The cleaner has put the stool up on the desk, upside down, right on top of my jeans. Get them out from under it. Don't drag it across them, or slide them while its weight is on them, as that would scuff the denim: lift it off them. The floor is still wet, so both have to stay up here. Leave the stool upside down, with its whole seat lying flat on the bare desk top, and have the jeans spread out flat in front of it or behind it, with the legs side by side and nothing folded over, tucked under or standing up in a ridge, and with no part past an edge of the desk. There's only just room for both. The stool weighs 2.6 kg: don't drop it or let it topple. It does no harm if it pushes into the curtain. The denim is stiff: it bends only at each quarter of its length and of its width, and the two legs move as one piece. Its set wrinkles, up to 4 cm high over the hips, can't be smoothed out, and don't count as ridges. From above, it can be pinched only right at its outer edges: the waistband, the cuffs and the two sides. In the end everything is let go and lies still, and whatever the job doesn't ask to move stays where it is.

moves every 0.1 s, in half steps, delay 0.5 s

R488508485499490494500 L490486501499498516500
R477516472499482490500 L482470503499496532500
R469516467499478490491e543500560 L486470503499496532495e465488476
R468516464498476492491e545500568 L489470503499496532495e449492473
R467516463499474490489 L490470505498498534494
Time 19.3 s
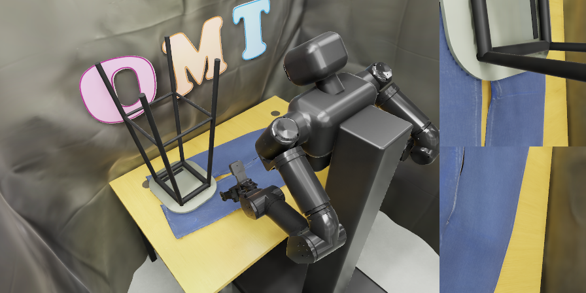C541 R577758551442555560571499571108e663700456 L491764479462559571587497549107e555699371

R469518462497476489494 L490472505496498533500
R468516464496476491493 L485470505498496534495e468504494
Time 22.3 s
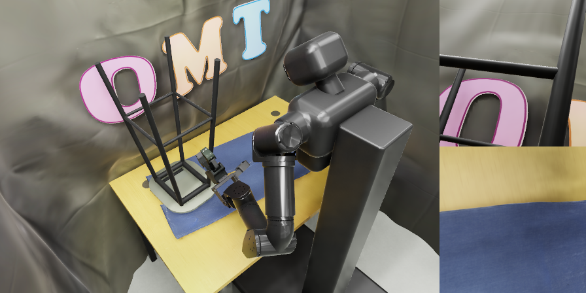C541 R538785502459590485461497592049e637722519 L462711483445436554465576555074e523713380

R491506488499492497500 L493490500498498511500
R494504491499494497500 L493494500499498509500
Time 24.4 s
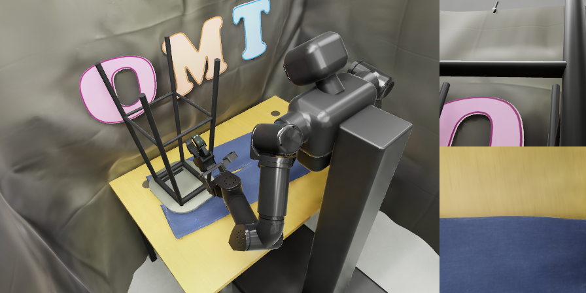C541 R535797498464591481452500588044e630723520 L454698491453429553453571553070e515717386

R502504501 L495490509498500499490
R502502501 L495488509500500500493
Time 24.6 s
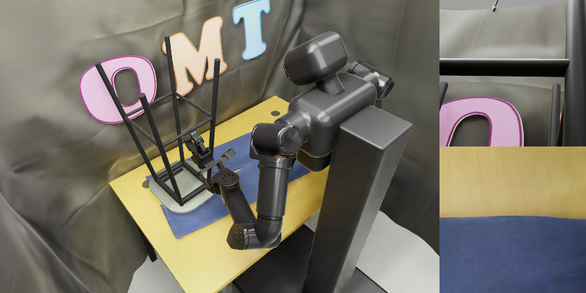C541 R535799498464591481452500588044e630723519 L452696493453430553453571553064e514717388

R502502501 L495488509
R502502501 L493490507
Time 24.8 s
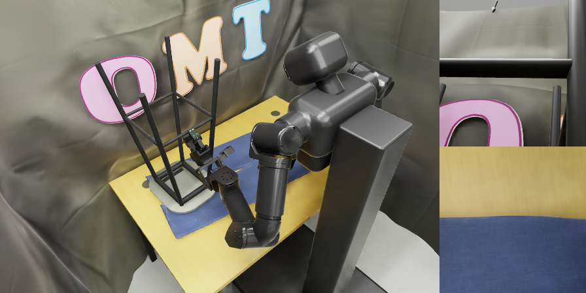C541 R534800498464591481452500588044e630723519 L451694494454429553453570553059e513718389

R502502501 L495490509
L496492507
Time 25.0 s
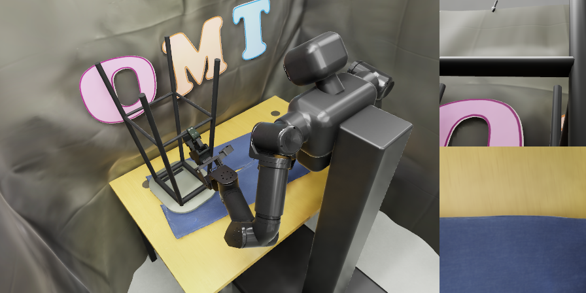C541 R534800498464591481452500588044e630724519 L451693495453429553453571553053e512718389

R502502501500500500460 L499496502501500498460
R502502501500500500460 L502498501501500498460
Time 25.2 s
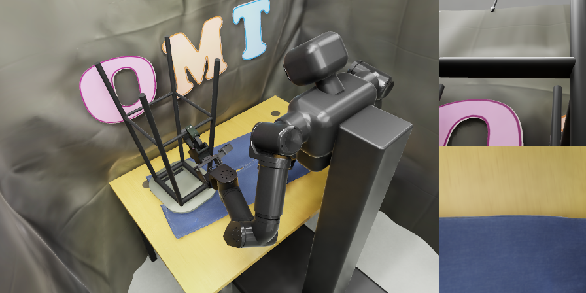C541 R534800498464591481452500588044e630724519 L450692496453429553453570553050e512718390

R506504494499498497469 L502500501500500500464
R511502493499498497485 L501502503500502500483
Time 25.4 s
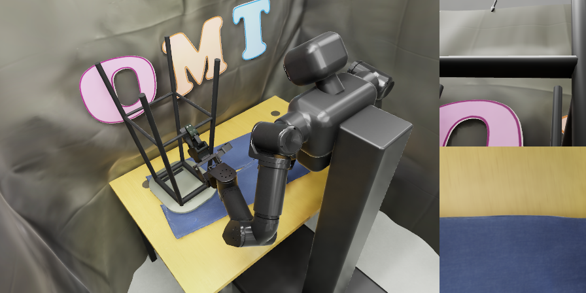C541 R534800498464591481453500588044e630724519 L449691497453429553453571553049e511718390

R508502498499500497491 L499504502499502497487
R508502498499500497491 L499504502498500499487
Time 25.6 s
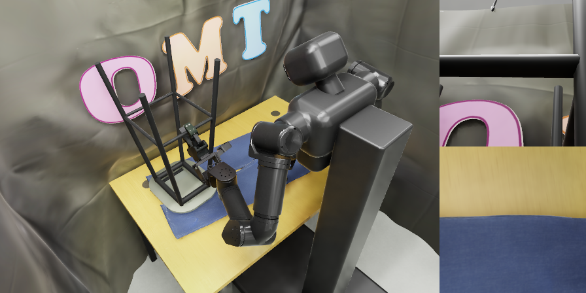C541 R534800499463591481453499588038e630724519 L449691497453429553453570553043e511718391

R508502498499500497491 L499504502498500499488
R508502498 L499504502
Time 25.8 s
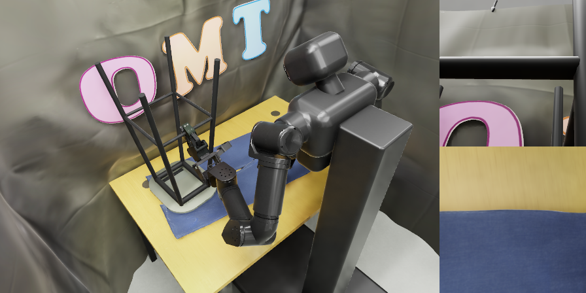C541 R534800499463591481453499588013e630723519 L449690497453429552452570553016e511718391

R508502498 L499504502
R508504498
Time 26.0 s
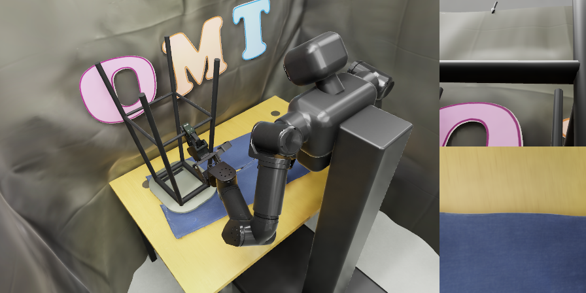C541 R534800499463591481452499588010e630724519 L449690497454428552453570554014e511718391

R508504498
R508504498
R508504498
R508504498
R508504498
R508504498
R508504498
R508504498
R508504498
R508504498
R508504498 L491490511500500500490
R508504498 L483474520503500502490
R508504498 L471458532506500506490
R508504498 L465440537511500509490
R508504498 L458426545515500514490
R508504498 L454416552518500516490
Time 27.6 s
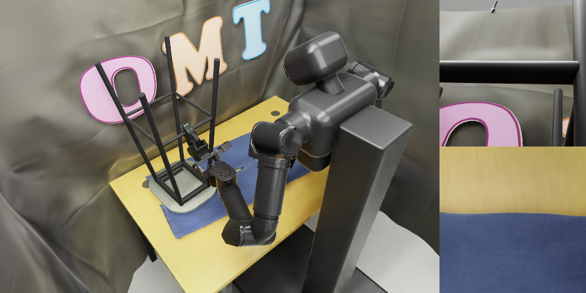C541 R534799499463591481453499588010e630724519 L449690497454429553453570553014e510718391

R507502500 L456420548517500515490
R506502499 L462426542517500515490
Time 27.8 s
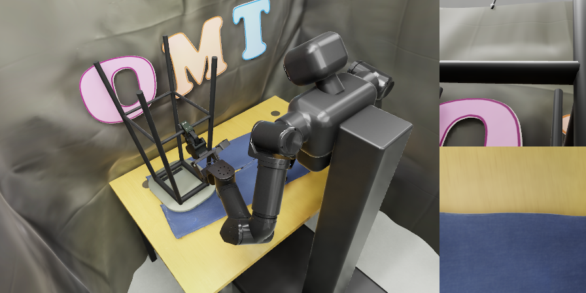C541 R534799499463591481453499588010e630724519 L447689500453429553453571553014e508719394

R506502499 L466432536517498515490
R506502499 L464434536513498513490
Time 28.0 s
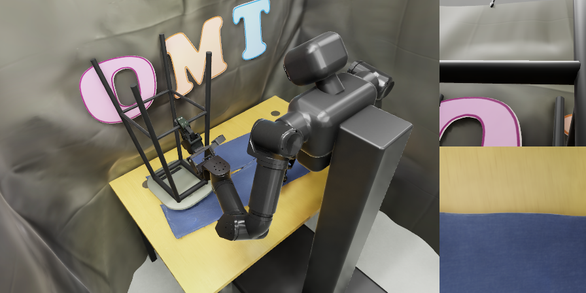C541 R534799499463591481453499588010e630724519 L442686505454428552452569554014e505720399

R503502499 L461434540509500508490
L468438532509498508490
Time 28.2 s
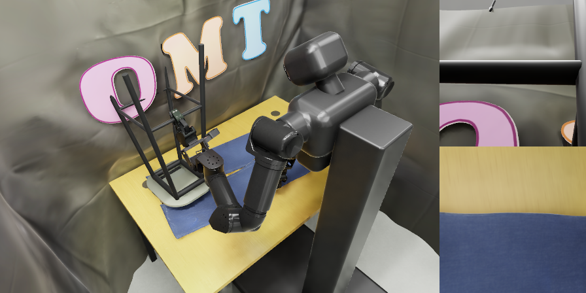C541 R534799499464591481453499588010e630723519 L437681511457425550451566557014e500721407

L469434530509498508490
L467428534508500510490
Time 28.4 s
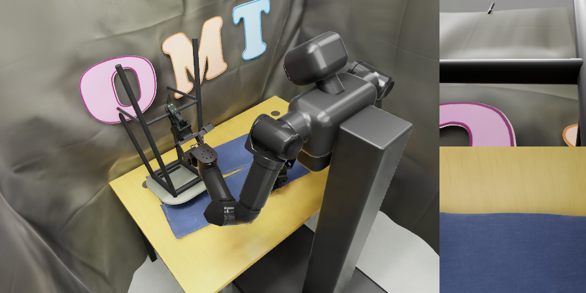C541 R534799499464591481453500588010e630723519 L433677516458422547449563559014e496721414

L475430522511500509490
L476424523511498509490
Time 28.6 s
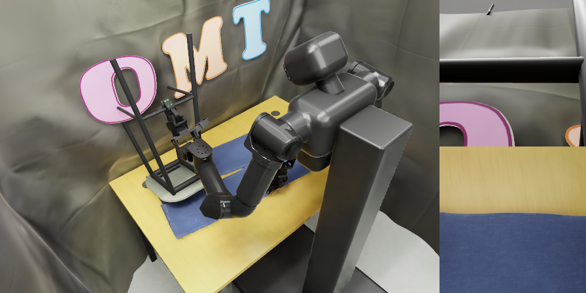C541 R534800499464591481452500588010e630723519 L429674521459421546448562559014e493720420

L474416531511500509490
L475408536511500509490
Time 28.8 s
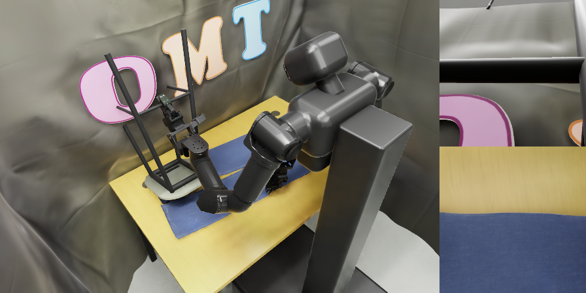C541 R535800499464591481452500588010e630723519 L425672525459422546449562559014e490719425

L480406537513500510490
L486408541512500512490
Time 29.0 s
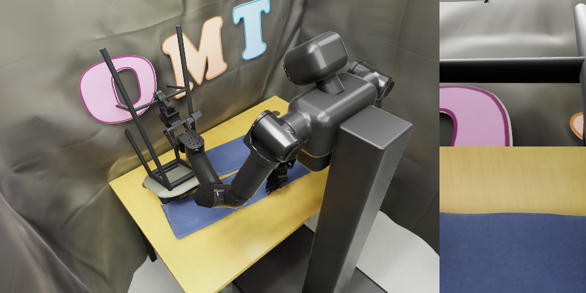C541 R535800499464591481452500588010e630723519 L421670530459422547449563559014e487717430

L493412545512500512490
L500422542511502509490
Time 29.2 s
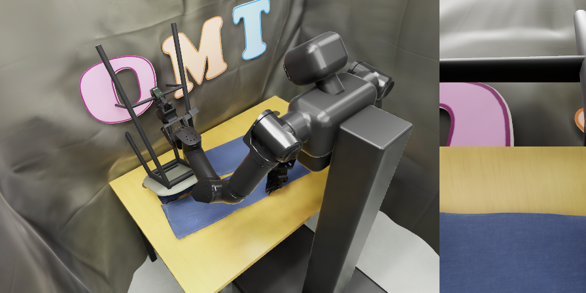C541 R535800499465591481452500588010e630723519 L417668534458422547449563558014e485715434

L505430538507504507490
L507438537504504505490
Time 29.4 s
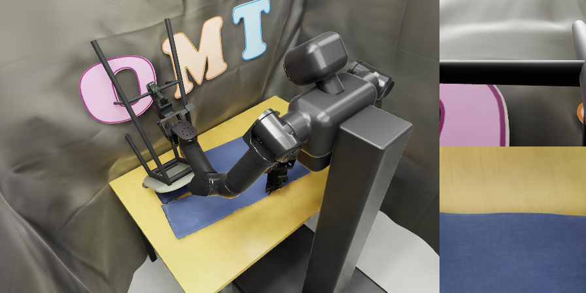C541 R535800499465592481452500588010e630723519 L413665539458423547449564558014e483712439

L505442538505504503490
L509442539505506503490
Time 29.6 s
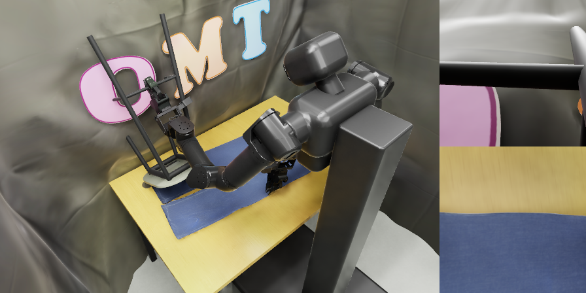C541 R535800499465592481452500588010e630723519 L411662544457423548449564557015e481709445

L508440540505506503490
L506438539505504503490
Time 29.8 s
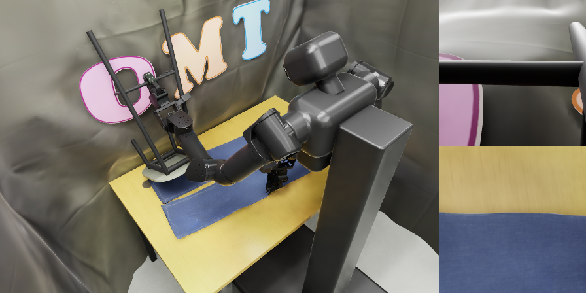C541 R535800499465592481452500588010e630723519 L410661550458424549450565557014e480706450

L506436539505504503490
L508444536505504503490
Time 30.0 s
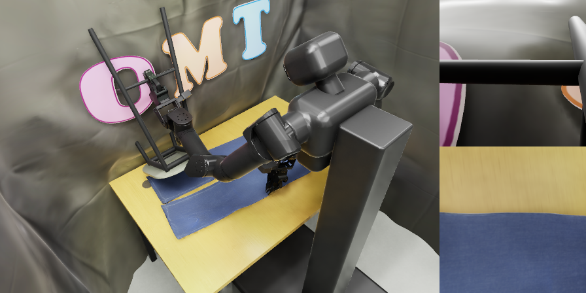C541 R535800499465592481452500588010e630723519 L409661555456426551452567556014e480704454

L510452534505504503490
L508468517509504505490e489468521
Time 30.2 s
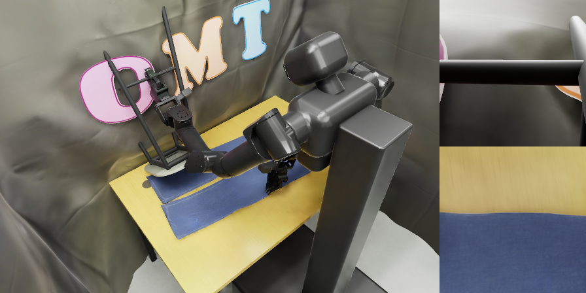C541 R535800499465592481452500588010e630723519 L409661560456428554454570555014e480702457

L508478503512502507490e490476513
L511482497510500511490
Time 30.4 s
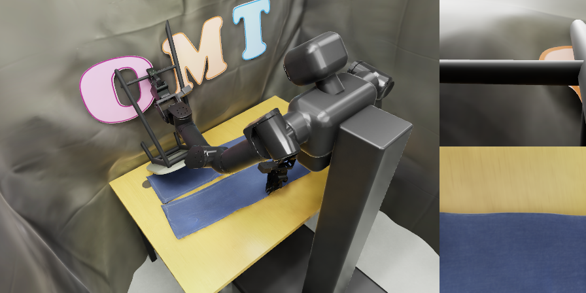C541 R535800499465592481452500588010e630723519 L408662565455431556456572553014e480700461

L510484495511500509490
L519482484512502507490
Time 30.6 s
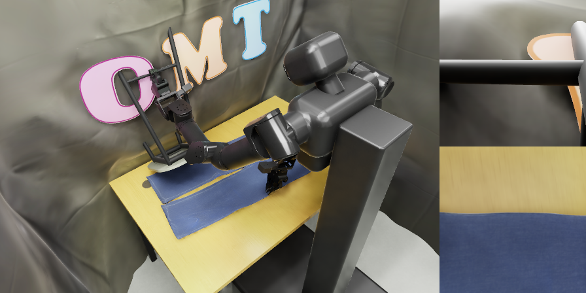C541 R535800499465592481452500588010e630723519 L408663569454433559458574552014e480697464

L526492474509502505490
L531496465507502504490
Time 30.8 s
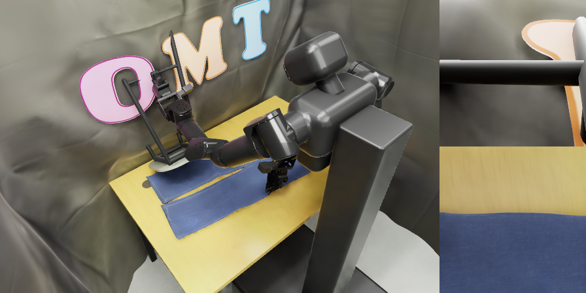C541 R535800499465592481452500588010e630723519 L408666571453434559460575552014e480696465

L531498470
L527498475
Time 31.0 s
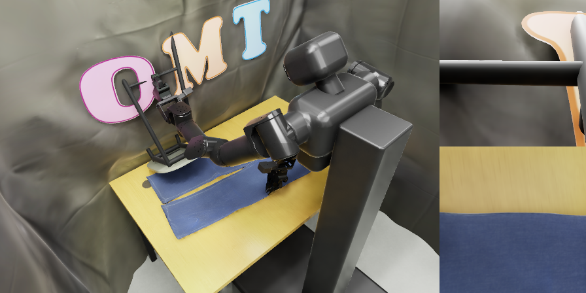C541 R535800499465592481452500588010e630723519 L408669571454433559458574552014e480695466

L518496485
L515496488e493508477
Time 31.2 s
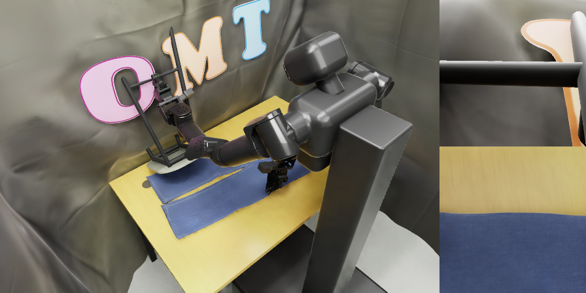C541 R535800499465592481452500588010e630723519 L409669569455431557458572554014e480697465

L516496486e493506477
L519498488
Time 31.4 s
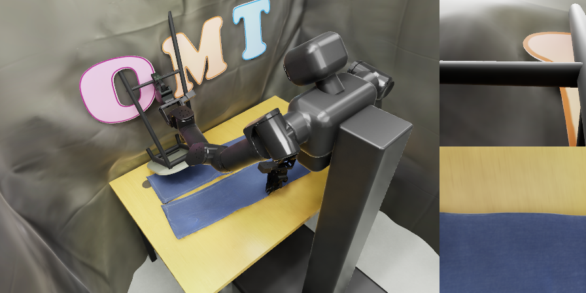C541 R535800499465592481452500588010e630723519 L412670565456430556457572555014e480700460

L519496493
L515498491
